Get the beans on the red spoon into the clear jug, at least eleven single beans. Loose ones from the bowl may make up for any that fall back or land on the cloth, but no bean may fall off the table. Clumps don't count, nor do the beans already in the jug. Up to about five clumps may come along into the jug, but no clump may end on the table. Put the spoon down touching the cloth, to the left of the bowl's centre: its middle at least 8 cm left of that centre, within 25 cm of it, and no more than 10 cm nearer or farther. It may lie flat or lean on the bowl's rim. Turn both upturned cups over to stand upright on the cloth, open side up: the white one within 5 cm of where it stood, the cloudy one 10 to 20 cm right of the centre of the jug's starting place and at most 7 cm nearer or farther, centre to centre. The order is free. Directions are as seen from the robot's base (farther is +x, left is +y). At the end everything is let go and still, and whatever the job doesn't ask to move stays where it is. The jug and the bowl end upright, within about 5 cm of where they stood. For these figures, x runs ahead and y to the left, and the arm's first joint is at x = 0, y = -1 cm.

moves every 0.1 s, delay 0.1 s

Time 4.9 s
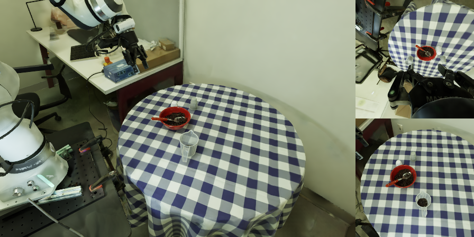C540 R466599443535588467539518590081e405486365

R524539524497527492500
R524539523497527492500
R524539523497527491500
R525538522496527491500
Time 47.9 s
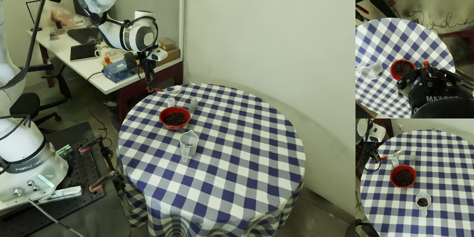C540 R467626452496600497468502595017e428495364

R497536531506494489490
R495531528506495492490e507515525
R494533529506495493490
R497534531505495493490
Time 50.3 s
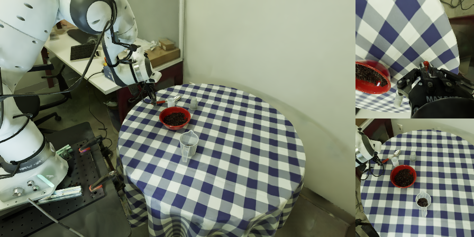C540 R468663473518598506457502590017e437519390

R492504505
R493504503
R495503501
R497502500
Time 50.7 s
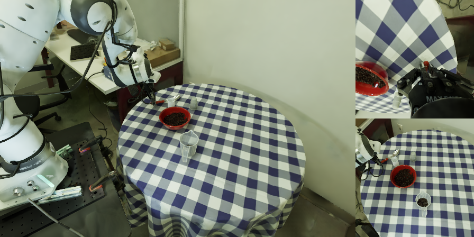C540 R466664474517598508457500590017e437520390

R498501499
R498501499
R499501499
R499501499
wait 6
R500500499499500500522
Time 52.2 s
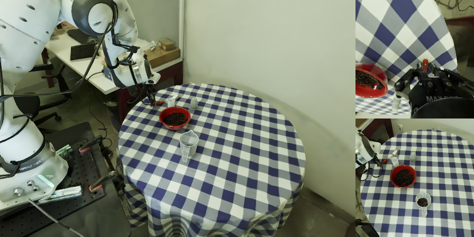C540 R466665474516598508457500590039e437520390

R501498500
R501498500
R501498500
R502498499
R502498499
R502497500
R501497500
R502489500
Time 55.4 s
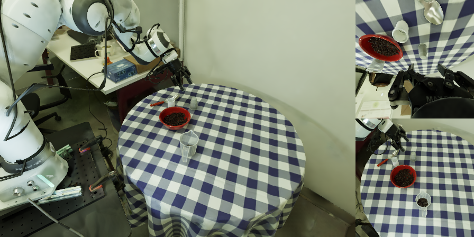C540 R519636472552580470553498585080e431527401

R505523499499503503500
R504523499499502504500
R502523500499501504500
R500521500499501505500
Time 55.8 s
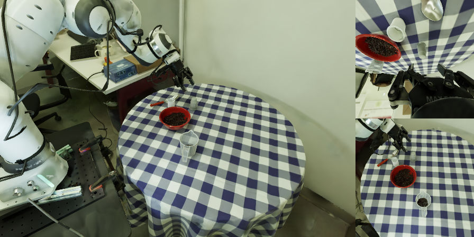C540 R521638472553579469554497584080e431529403

R498520500499501505500
R497518500499500505500
R496518499499500505500
R496518499499500505500
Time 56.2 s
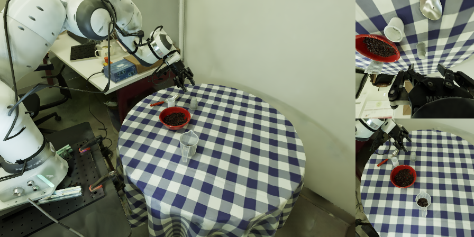C540 R522638472552579469555497584080e431531403

R497516499499500504500
R499511499499500503500
R500505499
hold
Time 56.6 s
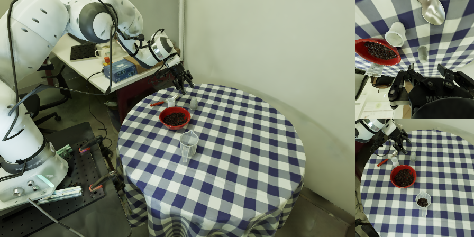C540 R521643472550581468555500583080e432533404

R501498499
R500498499
R499499499
R498499499
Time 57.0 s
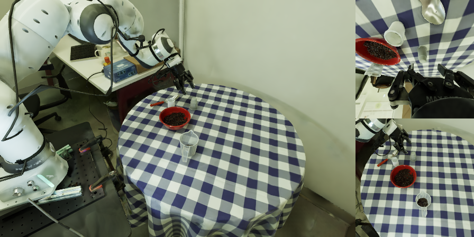C540 R521643472549581468555500584080e432534404

R498499499
R498499499
R498499499
R498499499
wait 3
R501506497
R502512496
R506526493
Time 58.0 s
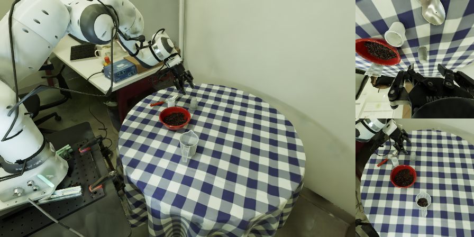C540 R521643471549581467555500583080e433534404

R511539492
R511536495
R515539497
R519538500502499497500
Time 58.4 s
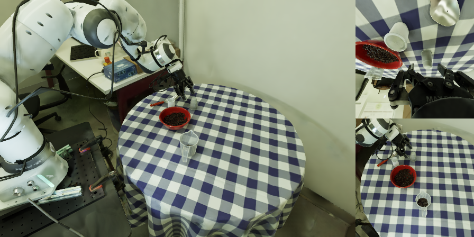C540 R521651468546582466556503583080e434537404

R520532502502498496500
R520528503502498496500
R516518506502498496500
R513510508502499496500
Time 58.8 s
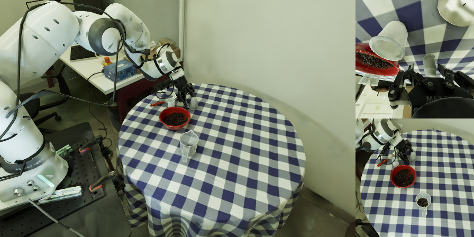C540 R524660465546582466556503583080e436543404

R511505509502499496486
R510503509501498496486
R508503508501498496478
R507504507501498496488
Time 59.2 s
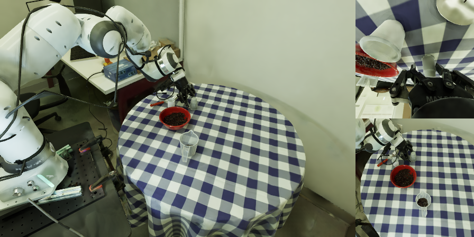C540 R525660466546582466556503583067e437544404

R506504506501499497460
R504503504501499497460
R503501503500500498460
R501499502500500499460
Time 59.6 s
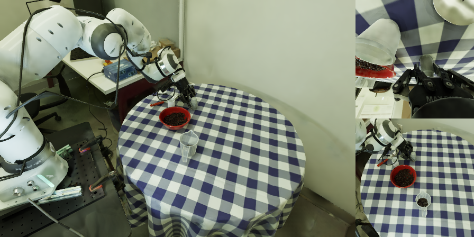C540 R527662467549581468555500584041e437546404

R500498501500500499460
R500499499500500500460
R500499498500500500460
R500500498
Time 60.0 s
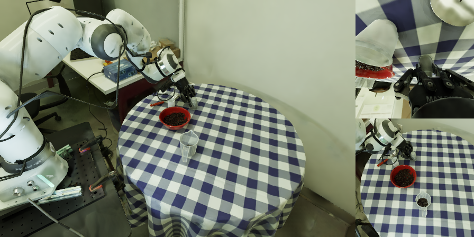C540 R527661468549581468555500584041e436547405

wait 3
R503496494501501502490
R507492489502502504490
R511488478506505510490
R513486470510507515490
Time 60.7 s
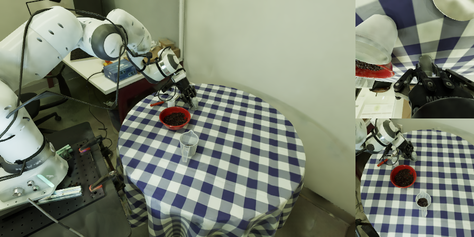C540 R529661466549581468556499583041e438546403

R511486463513509520490
R509486460515509523490
R504487461517509523490
R500489463517508523490
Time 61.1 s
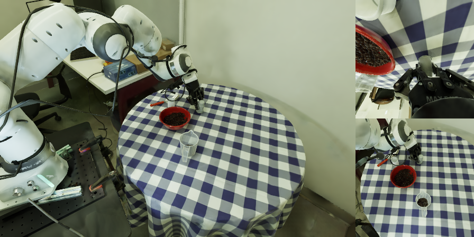C540 R537658454530592476565499576041e446541392

R497491465518508522490
R496492466518508521490
R496492467519508520490
R497492468520508520490
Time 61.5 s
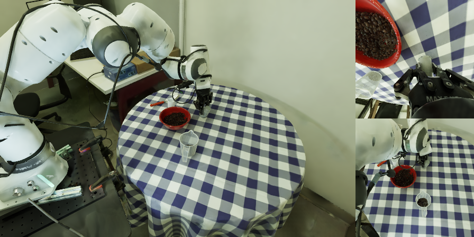C540 R539658444512599488572500569041e453538380

R498492468520508519490
R499491469521508518490e514492453
R500492469521508517490
R500493470522508516490
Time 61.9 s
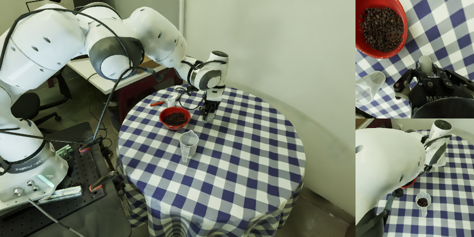C540 R542657431492599510580500560041e460537364

R501494471522509516490
R501495471523509516490
R502497471524509516490
R504497472525509515490
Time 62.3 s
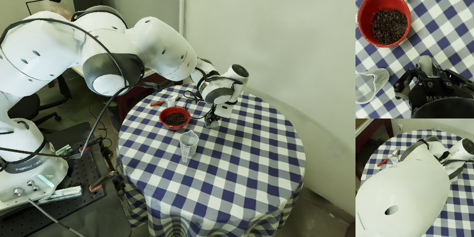C540 R544657421482594528585500552041e463538352

R507497472526509514490
R510496472526509513490
R512496472527509512490
R514497471527509511490
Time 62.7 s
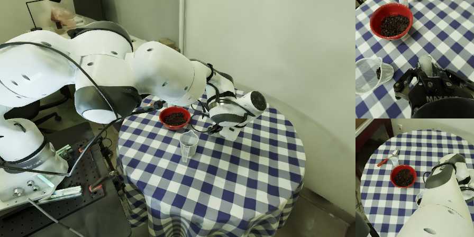C540 R545659407474581552591502542041e465546336

R515498473526509509490
R515498476524508507490
R515497481521507506490
R512495491516504503490
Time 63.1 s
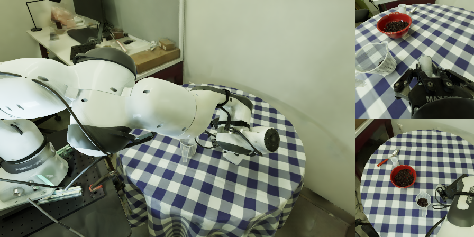C540 R548661397473567570594502534041e465555326

R512494494513503502490
R510494496511502501490
R510494495510502501490
R509495493509502501490e500514502
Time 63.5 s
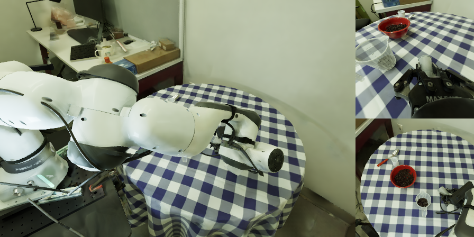C540 R549662395474561575595502532041e464561324

R509496491508502501490e500514502
R507495493507501500490
R506497493505501500490
R506499494504500500490
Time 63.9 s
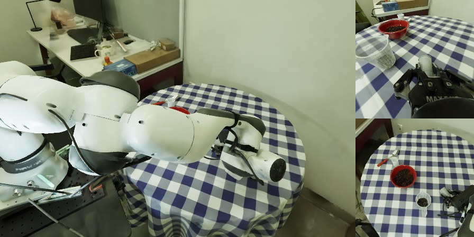C540 R551662393475557578595502530041e464564323

R505501492503500500490
R505501493503500499490
R505501495
R504500496
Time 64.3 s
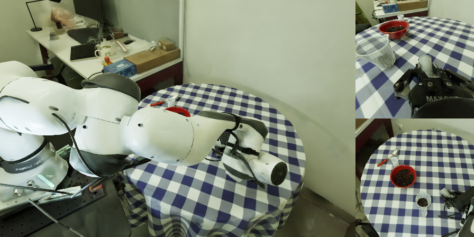C540 R551662392475556579596502530041e464565323

R504500496
R504500496
R504500496
R503500496
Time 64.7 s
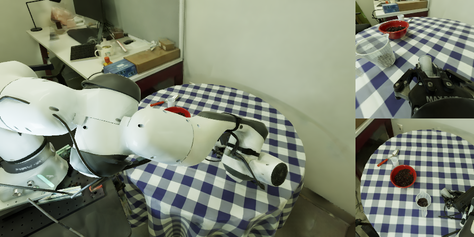C540 R551662391475555580596501530040e464566323

R502500498
hold
hold
hold
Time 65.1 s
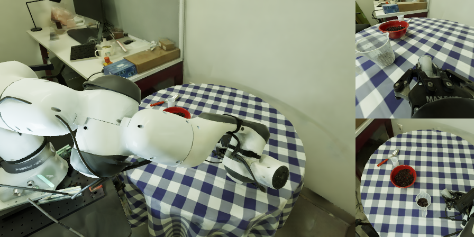C540 R552662391475554580596500530040e464567324

hold
hold
hold
R500500501500500500522
R500500501500500500522
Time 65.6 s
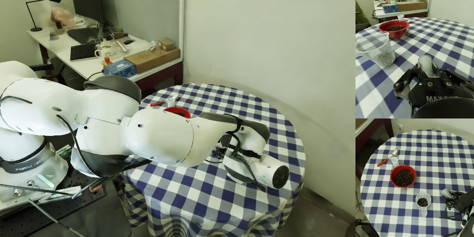C540 R552662391475555580595500530040e464567324

R500500501500500500522
R500499501500500500516
R501498500500500500507
R502497500
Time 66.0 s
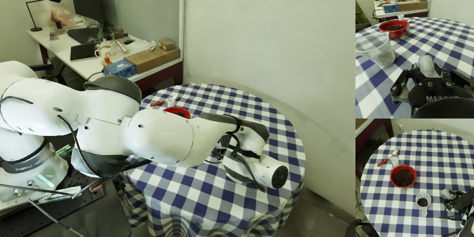C540 R552663391475555580595500530063e464567324

R501497500
R500498500
hold
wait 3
R499493500497500500510
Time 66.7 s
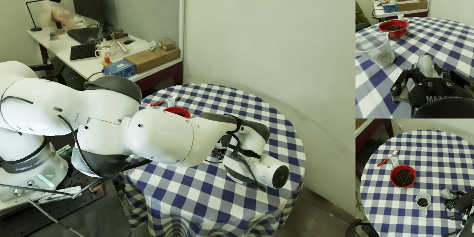C540 R552663391475555580595500530063e464567324

R499488500495500499510
R499485499487500497515
R498484499480500495507
R494486497474500494509
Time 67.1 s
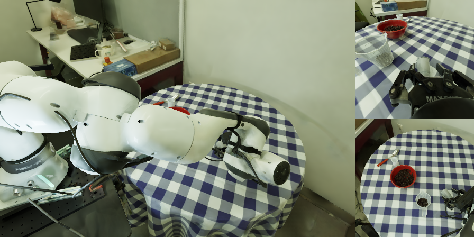C540 R555660392478560577596498529080e465561325

R490488494471499493500
R488492491469499493500
R486494489469499493500
R487496488469500493500
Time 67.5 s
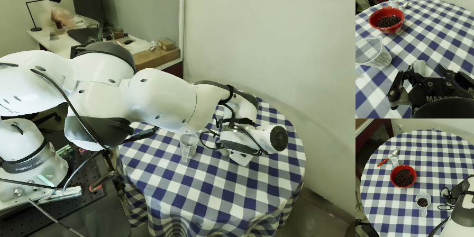C540 R556657393483579559595498530083e464547330

R487497488470500493500
R488497488470500492500
R489497489470500492500
R490497490471501491500
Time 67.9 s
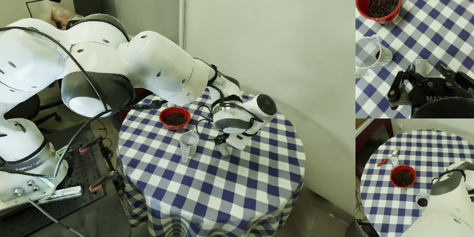C540 R555657391488592538595500530083e463537339

R491496491471501491500
R491497491472500491500
R491497492472500491500
R492499493473500491500e485484548
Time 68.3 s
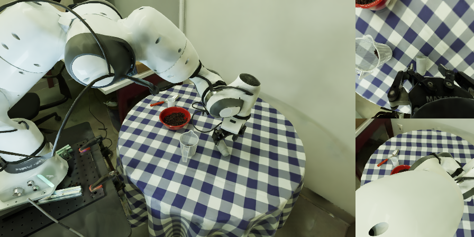C540 R555657390496599510595501530083e460531351

R493500494473500491500
R494501495473500491500
R493502495473499491500
R493505494473499492500
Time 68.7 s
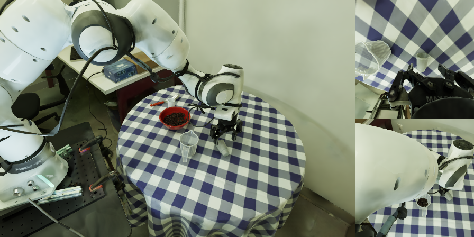C540 R555657389505598482596500529083e457530366

R494509494474499492500
R496514495477500493489
R499517496481499494489
R501518497484499495491
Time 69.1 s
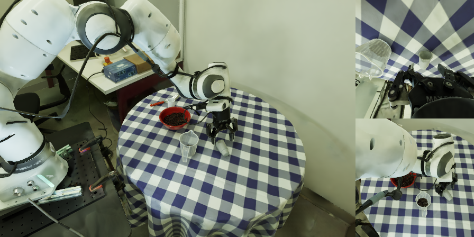C540 R553657388513590459596500529076e453532377

R502515497489499497500
R502514498492499498495
R502513498495499499495
R501514499496499500495
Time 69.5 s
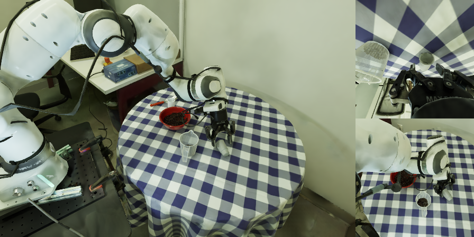C540 R553660388515585450596499529069e452536382

R500512499497499500500
R499510500497498500500
R499508500497498500500
R498507501
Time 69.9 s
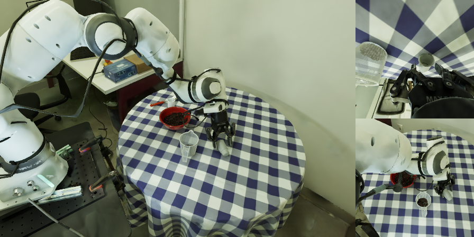C540 R554662387516585449596499528066e453538383

R498507501
R497507501
R497507501
R498505501
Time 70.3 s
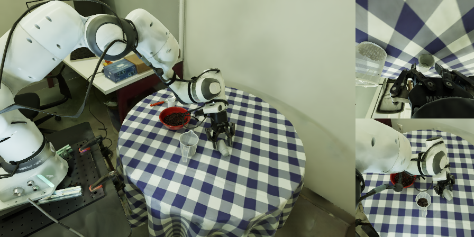C540 R554663387517584448596499530066e453539383

R499503501
hold
hold
hold
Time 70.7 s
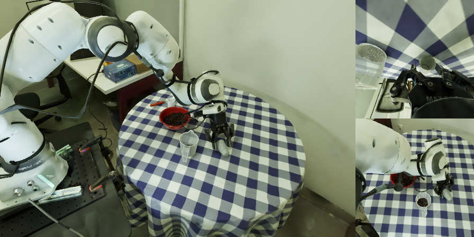C540 R553664387517583447595500530066e453540383

hold
hold
hold
hold
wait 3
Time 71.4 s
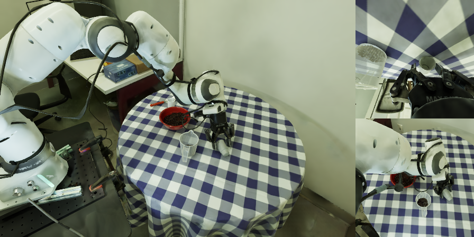C540 R553664387516583447595500530066e453540383

hold
hold
R500499500500500501460
R500499500500500501460
R499499500500500501460
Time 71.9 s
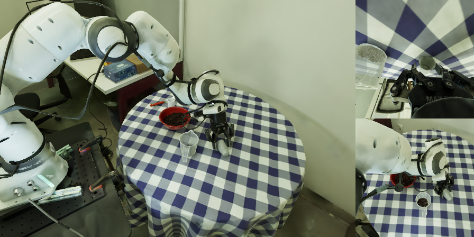C540 R553664387516584448596500530054e453540383

R499499500500500500460
R499500500500500500460
R499500500500500500460
R499500500500500500460
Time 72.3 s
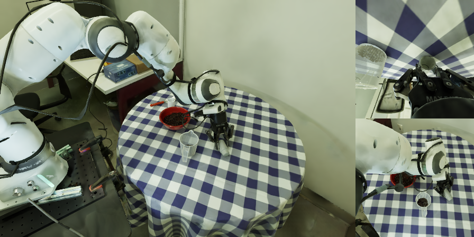C540 R553664387516584448596500530041e453540383

R499500500500500500460
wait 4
R497492497502500501490
R496484494504500502490
R493476489511499504490
R489472484518498506490
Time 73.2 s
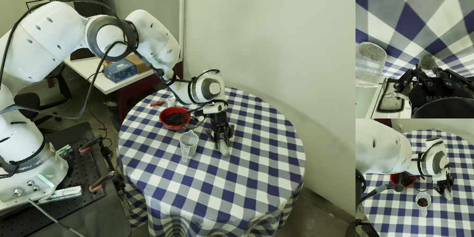C540 R554662387516584448596500530041e453538381

R486473481524497508490
R483475479527497509490
R481479480528497510490
R480483483528497509490
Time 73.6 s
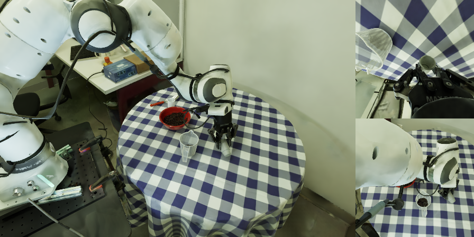C540 R552655381510594467595501532041e454527370

R481487485528497509490
R482489486528497509490
R484491485527497508490
R486492484527497508490
